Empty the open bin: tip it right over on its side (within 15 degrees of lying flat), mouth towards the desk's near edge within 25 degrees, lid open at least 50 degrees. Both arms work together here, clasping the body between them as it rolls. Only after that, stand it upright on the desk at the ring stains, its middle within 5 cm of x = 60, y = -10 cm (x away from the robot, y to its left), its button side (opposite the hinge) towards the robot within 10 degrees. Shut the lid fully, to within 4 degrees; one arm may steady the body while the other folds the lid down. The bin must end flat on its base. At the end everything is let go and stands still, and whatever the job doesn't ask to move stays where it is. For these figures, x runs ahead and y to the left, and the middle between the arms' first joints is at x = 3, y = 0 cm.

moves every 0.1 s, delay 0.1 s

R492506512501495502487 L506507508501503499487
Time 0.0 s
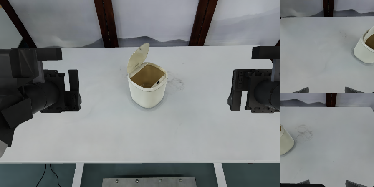C553 R566604324504569572600498496074 L442603327502566575600501497075

R485513523502491504487 L512514515501507499487
R479522529501487505500 L516523518500509499500
R476534529497484505490 L520538517495511499489
R473538528496482505486 L523548516493513498486
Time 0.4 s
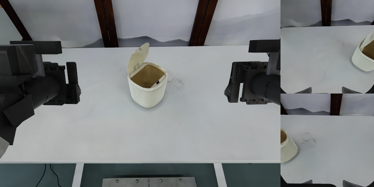C553 R563604333498562578600501502056 L444599334505558582600501493056

R472538524495482505500 L522551513491513499500
R471538523496481506489 L522550512492514499489
R469536525497480507486 L524549513493514498486
R471532522498482506500 L522547510493513498500
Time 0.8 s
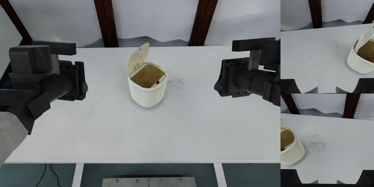C553 R557611344482560578598506518035 L449606342515556582598500482036

R471531522498481506490 L523550509492514499489
R470527525500480507486 L523550510493515499487
R473522522500482506500 L520546506493513499500
R472525521499480506489 L521548505492514499489
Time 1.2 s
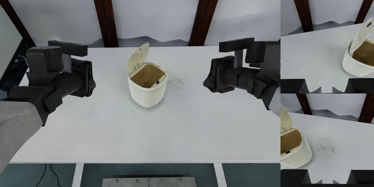C553 R550618353466557575593512534023 L455612349526554580595499470024

R471526523500478507486 L523548508493516498486
R476522519501482506500 L520544504493513499500
R475525516500481506492 L521543505494514499490
R474525519501479507488 L522538509497516498488
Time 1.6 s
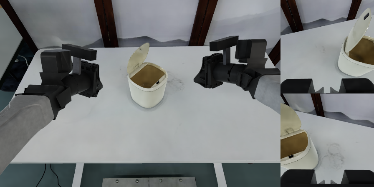C553 R543623361450553569585516550006 L459619353536554576591497459006

R472526525502476508500 L524540512497518498500
R472530522501475509500 L525541512496519498500
R473529519502474509500 L525533514498519497500
R475527516502475510500 L524525515501519497500
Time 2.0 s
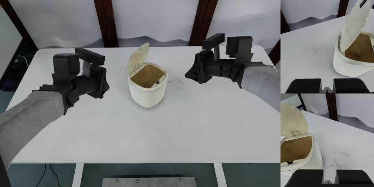C553 R536627371433545559571519567000 L465628358548553570584495446000

R482521506501481507500 L518519509500514498500
R483521503500482507500 L516520507499514498500
R484521504500482507500 L516520507499514498500
R486522506500483506500 L514521507499513498500
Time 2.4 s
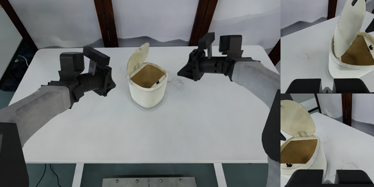C553 R530630376419537546556520581000 L470631363559549564575495434000

R488525503499486505500 L512522505498510498500
R489523502499489504500 L511521504498508498500
R491521502498492503500 L510519505498507499500
R491521501498493503500 L509519504498506499500
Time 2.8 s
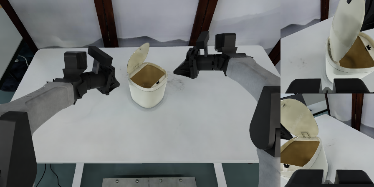C553 R528632379413532537544520587000 L473633365565547559569495428000

R491522500497493503500 L508520503498505499500
R490524499496493503500 L509521502497505499500
R490525500496493502500 L509521503497505500500
R491524498496495502500 L508519501497504500500
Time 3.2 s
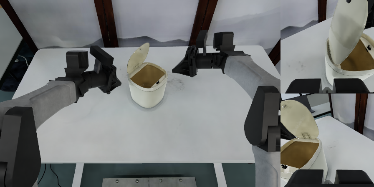C553 R527632382410530533539519590000 L474634367568546558566496425000

R492522496496496501500 L507518499496503500500
R492521495496497501500 L506518497496503500500
R493520495496497501500 L505518498496502500500
R493521495495498501500 L505519497495502500500
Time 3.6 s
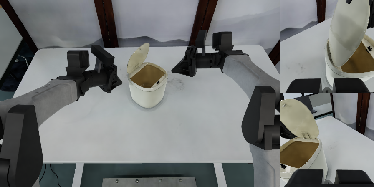C553 R526633382410529531537519591000 L475634368569545557565496424000

R494522495495498501500 L505519497495502500500
R494520496496498500500 L504516496496502500500
R497514497497499500500 L503509497
R499506498 L501503498
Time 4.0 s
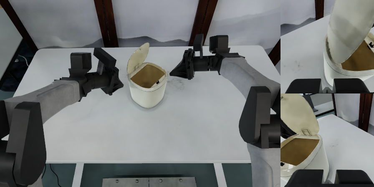C553 R524638381409529529536522591000 L476638368570547554564494423000

L500502499
L500502499
L500502499
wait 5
R494497494500499500500 L507502495499501500500
R488495489501497500500 L514502491499503500500
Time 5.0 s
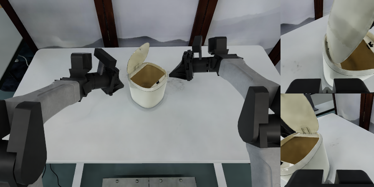C553 R524639381409529528535523591000 L476638367570547554563494423000

R482493488501496500500 L519502489499504500500
R479484491504495500500 L518503489500503500500
R484478495506496500500 L511503491
R488478496506497501500 L506502492499501500500
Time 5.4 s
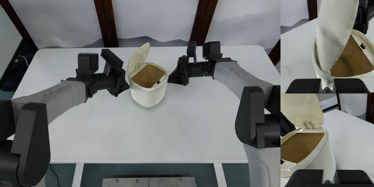C553 R520643377408531524532527591000 L482638366573547551560494420000

R489478495505497502500 L506501492499501499500
R486478494504496502500 L508500492
R484478493503495502500 L510500491499503499500
R484478493503495502500 L510499491
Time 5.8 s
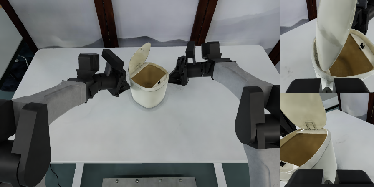C553 R519643377408531524532525591000 L483638366573546551560494420000

R481477492503495503500 L512498491500503498500
R479477491503494504500 L514497490500504498500
R477476489502494504500 L515497490500504498500
R477476489502494504500 L515497490500504498500
R477476489502494504500 L515497490500504498500
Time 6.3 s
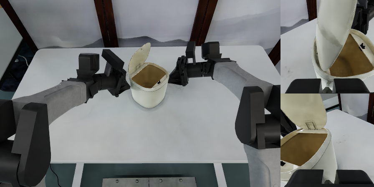C553 R519643377408531524532525591000 L483638366573546551560494420000

R478477489502494504500 L515497490500504498500
R477477489502493504500 L515497490500504498500
R477476489502493504500 L515497490500504498500
R477476490502493504500 L515497490500504498500
R478477490502494504500 L515497490500504498500
R478477490502494504500 L515497490500504498500
R479464491503494504500 L515481491502504498500
R480452492505494504500 L514465493504504497500
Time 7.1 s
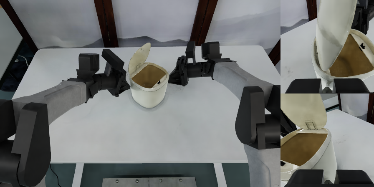C553 R519643377408531524532525591000 L483638366572547551560494420000

R480448489505494505500 L514462489504504497500
R480449489506494505500 L515458490506505497500
R481454488505494505500 L516456491508505496500
R482463486503494504500 L517457490508505496500
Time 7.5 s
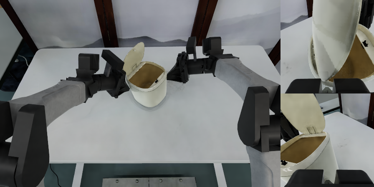C553 R518635376408531524532523592000 L482638363571549549560492421000

R483473484500494504500 L517460489507505496500
R483478482499494504500 L517463487506505496500
R483479482499494504500 L517465486505506496500
R483480482499494504500 L517466486505506496500
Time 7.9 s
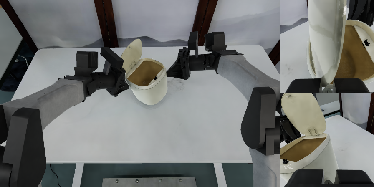C553 R518631375408530525532521592000 L482635363571549550561493421000

R483481484500494504500 L518468488506506495500
R483482486500494504500 L518469489506506495500
R483483487500494504500 L518470489506506495500
R483484487500494504500 L518471489506506495500
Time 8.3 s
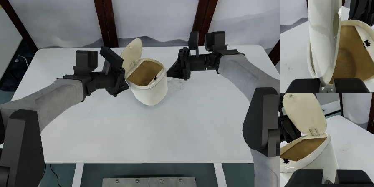C553 R518630374408530524532522592000 L482634362571550550561493421000

R483484487500494504500 L518471489506506495500
R483485488500494504500 L517473491505506495500
R484488488499494504500 L517477491504506496500
R484490488498494504500 L517478491504506496500
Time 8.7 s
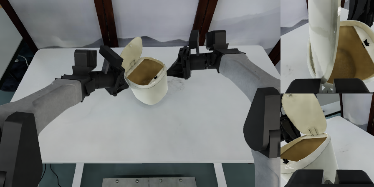C553 R518628374408530525531521593000 L482632362571549551561494421000

R484490488499494504500 L517478491504506496500
R483490489499494504500 L517478491504506496500
R483490489499494504500 L518478491504506496500
R484486488503494504500 L518466493508507496500
R484482486506493503500 L517454494511509497500
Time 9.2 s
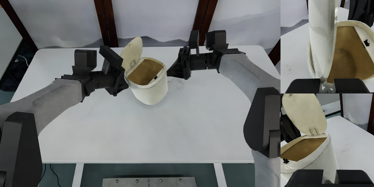C553 R518628373408530525532521593000 L482632362571549551561494421000

R487482488512492502500 L519453495516513499500
R489482493520491501500 L520453498521516500500
R492484496524491501500 L522460498524518501500
R494485496525492500500 L522466496524519502500
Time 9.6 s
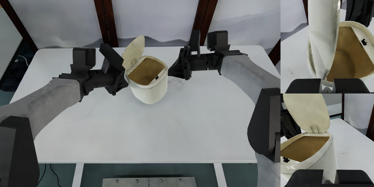C553 R518626373408528526529509595000 L482628361572547551557503418000

R496485494525492499500 L524469493524520502500
R497486493525492499500 L525472490524521502500
R498486494526492498500 L526475489524521502500
R498486494526492498500 L527476487523521502500
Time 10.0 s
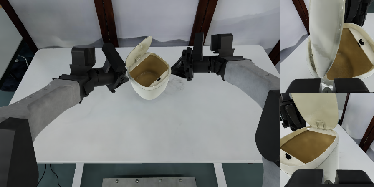C553 R520624373408525529526484595000 L483625364575541552546524414000

R498485495526493498500 L526478487523520502500
R498485495527493497500 L526479487523520502500
R498486494527493497500 L526483487523520503500
R498487494527493496500 L526488486522520503500
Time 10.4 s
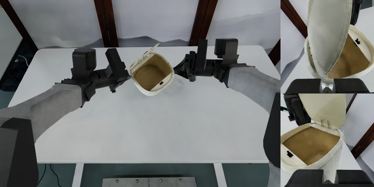C553 R522623373408521532522460589000 L485623366579534550534544417000

R498489494527494496500 L527492486522519503500
R498489494527494495500 L527497486521519503500
R499491493527495495500 L527501485520519503500
R499491494528495495500 L527505485519519503500
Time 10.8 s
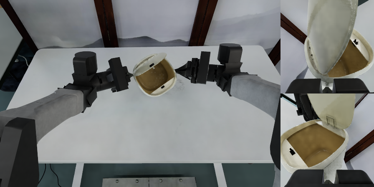C553 R524623372408518536517437576000 L487621367583527549523564427000

R499492493527495494500 L527510484519518503500
R499493493526495494500 L527515484518518504500
R499492493528495494500 L526521482517517504500
R500490493530495494500 L526523482517517504500
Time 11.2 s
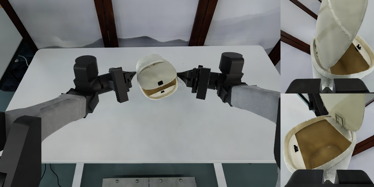C553 R526625370409516539511420559000 L490619368587518547513582444000

R500496492528496493500 L526526481517516504500
R501502491527496492500 L526528480517516504500
R501506491527496492500 L526530480517515504500
R501509491527496492500 L525531479517514504500
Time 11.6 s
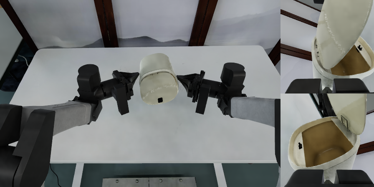C553 R529627368411513543505407537000 L492621368590510543506594466000

R500520491525497492500 L525539479515513504500
R499532490520497492500 L525545478512513504500
R498537491512497494500 L524544479507512504500
R496535493506496496500 L522538479502511503500
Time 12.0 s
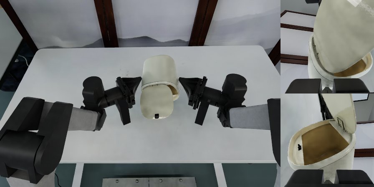C553 R531630366412509546497401513000 L494629367591505541501599486000

R494527495504496498500 L520528481500510502500
R493523496502496499500 L519522482499510501500
R493523495500496499500 L519521482498510501500
R493522495500496499500 L519520482498509500500
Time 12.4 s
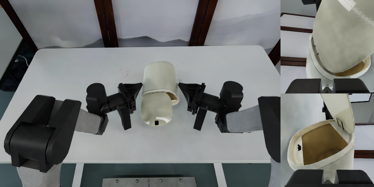C553 R531636366412509547495401509000 L495635367592505540499599488000

R493524495499496499500 L519522482497509500500
R493526494498496500500 L519525482495509501500
R493527494497496500500 L518526482494509501500
R493525494498496500500 L518524483495509501500
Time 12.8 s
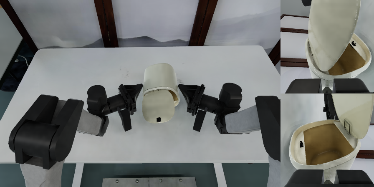C553 R532639366412509547494400508000 L495637366592505539499600490000

R492520494498496500500 L517520484495508500500
R492520494497496500500 L517520484495508500500
R493520494497496500500 L517520484494508501500
R492520494497496500500 L517520484494508501500
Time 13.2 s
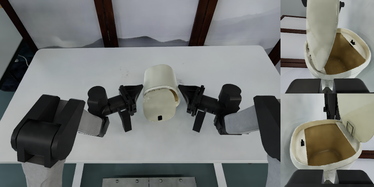C553 R532639366412509547494400507000 L495637366592504539499600491000

R492520494497496500500 L517520484494508501500
R492520494497496500500 L517520484494508501500
R492520494497496500500 L517520484494508501500
R493520494497496500500 L517520484494508501500
R492503495499495500500 L517503484496508500500
R492486496502495500500 L517487484498508500500
R492470497504495500500 L517471486500508500500
R492454499506495500500 L518457487503508499500
R492443501507496500500 L519446490505508497500
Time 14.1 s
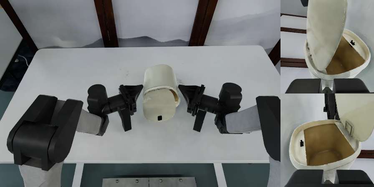C553 R532638366412510547494401510000 L495636366592507539498599487000

R492439503507496501500 L520442493504508497500
R495448506500498503500 L522448497495508495500
R497456508493500504500 L524450500489508493500
R499463507488501506500 L523453501485507492500
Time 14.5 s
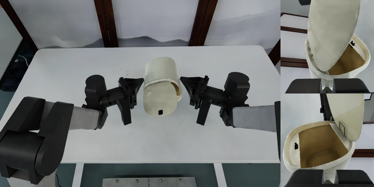C553 R532626366413512547495401515000 L496627367592508538499598481000

R500466507487502506500 L524454499484507491500
R501469508486503507500 L525456498483506491500
R502471508486504507500 L526458498482506491500
R503472508487505506500 L526464498482505491500
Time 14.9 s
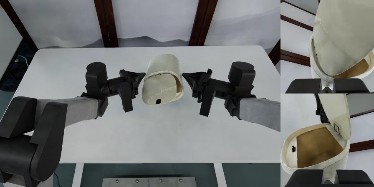C553 R533622367414517549502407536000 L498624371592512536505591458000

R502472508488505506500 L526470498482505491500
R503472509489505506500 L526476498481505491500
R503473509490505506500 L526482498479505492500
R503473509489506507500 L526487498478505492500
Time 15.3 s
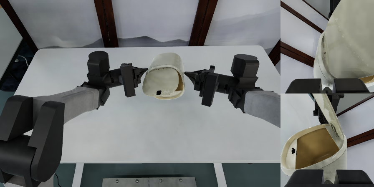C553 R535620367417522550510416554000 L500620374592514536512579440000

R504473509489506507500 L526493498476504492500
R505473510489507507500 L526499498474503492500
R506472512489508506500 L524505498472503493500
R509478513488510506500 L519507501472501493500
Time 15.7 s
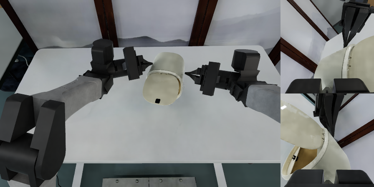C553 R534619367417527549518430569000 L507616374594515531515563424000

R517489515486513505500 L506506511473496494500
R522497515484515505500 L499507515473493495500
R524502517483517504500 L498507517473492495500
R526505518482518504500 L498509517473491495500
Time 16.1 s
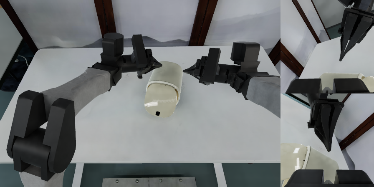C553 R533617366417529548526444579000 L514616373595518525517539409000

R527509519481518504500 L498510517473491495500
R527512519481519504500 L498512517472490496500
R528516519480519504500 L499513517472490496500
R528519518479520504500 L499513517473489496500
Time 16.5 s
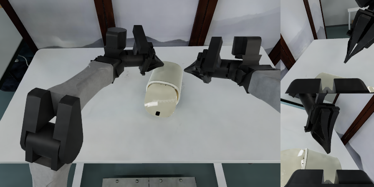C553 R534616366420533550537462585000 L516618375595520524522513403000

R528519519480520504500 L500514516473489497500
R529520519480521504500 L501517516473489497500
R529522518480521504500 L502519517474489497500
R527526516484518503500 L500522514479490498500
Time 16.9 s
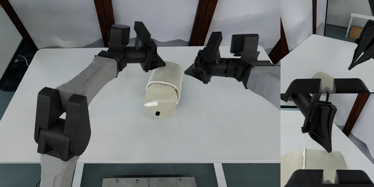C553 R535619367423538551548483586000 L518620378594523524527487405000

R527528515488515501500 L497524511484491499500
R526527514491513499500 L495522510489492500500
R526526513493512498500 L494520510492493501500
R526526513495511497500 L494519510494494501500
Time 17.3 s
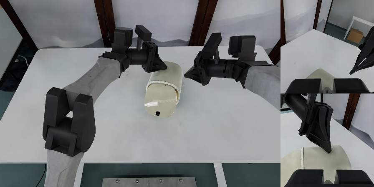C553 R535623367425541552555495584000 L519624378594525524530473409000

R525527512495510497500 L494521510494494502500
R525531510494510497500 L494524510494494502500
R525533509493510497500 L494526510494494502500
R525533509494510497500 L494528510494494502500
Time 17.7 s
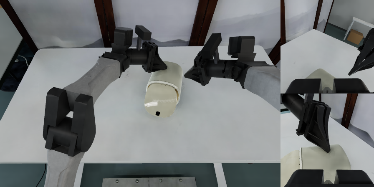C553 R535624367426542552556497583000 L520624378594525524531471409000

R525529509495509497500 L493528510494494502500
R525527509495509497500 L493528509494494503500
R525525509496508497500 L492528509494494503500
R525525509496508497500 L492528509494495503500
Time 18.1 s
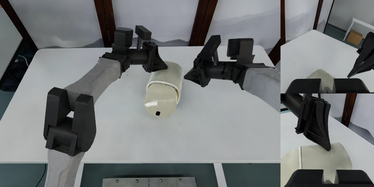C553 R536626367426542552557498582000 L520624378594524524531470410000

R525525509496508497500 L492528509494495503500
R524525509496508497500 L492527509494495503500
R520521507496507497500 L492527508495495503500
R512512504498505497500 L492526508495495504500
R504503503 L492526507495495504500
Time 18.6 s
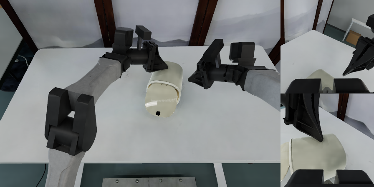C553 R541632369430546555562500578000 L520624378594523523530469410000

R501499502 L492526508495495504500
L492526508496495504500
L492526507496495504500
R499498500 L491526507496495504500
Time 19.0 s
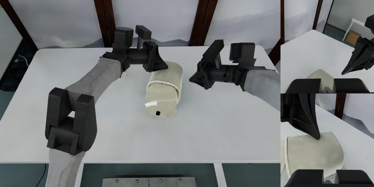C553 R542633369432547556563499577000 L520624378594524523530469410000

R499498500 L492526507496495504500
R499498500 L492526507496495504500
R500498500 L492525507496495503500
L492526507496495503500
L493526506496495504500
R499498500 L493526505496495504500
L493526505496495504500
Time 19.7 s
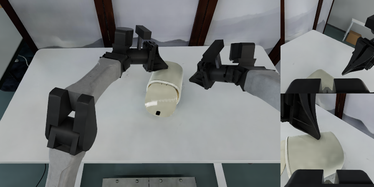C553 R542633369432547556563499577000 L520624379594523523530469410000

L493526505495495504500
L492526506495495504500
L492526506496495504500
L492525506496495504500
L492526506496495504500
R500499500504498498500 L492518506496495504500
R501500499507497496500 L492511505495495504500
R502502498510496495500 L491504506496495503500
R502501496511495493500 L492497505497497502500
R502497497513494492500 L493488504499498502500
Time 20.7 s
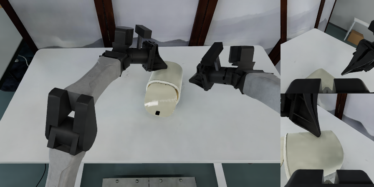C553 R542635369432546557562494578000 L520624379593526525533467412000

R502492498516494491500 L494480504
R502489499518494490500 L493476505508500502500
R503488498518494490500 L492472505517502502500
R503490498518494490500 L490471505524504504500
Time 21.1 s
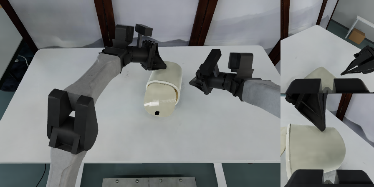C553 R543637369432543559557479580000 L519624379592531525536465413000

R502491498518494489500 L487470504528505505500
R502492498518494489500 L484469501530505506500
R502492498518494489500 L482468501532505506500
R501491499518494489500 L479468501532504506500
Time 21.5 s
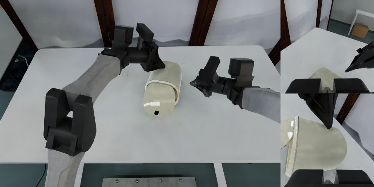C553 R544638368432539562549462578000 L517625380592530526532486406000

R501491499518494489500 L476469501532504506500
R500491499518494489500 L474470500531504506500
R500491498518494490500 L473472500531505507500
R499492498518494490500 L474474499531505507500
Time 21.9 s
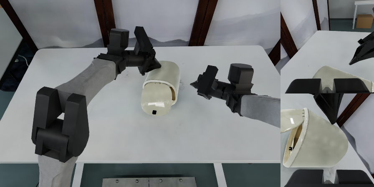C553 R544639368432535564541445573000 L513625380591528529527512404000

R498492497517494490500 L475476499532505507500
R498493497517493489500 L475479497531506506500
R498494498517493489500 L475482496530506506500
R497494498517493490500 L476485495530506507500
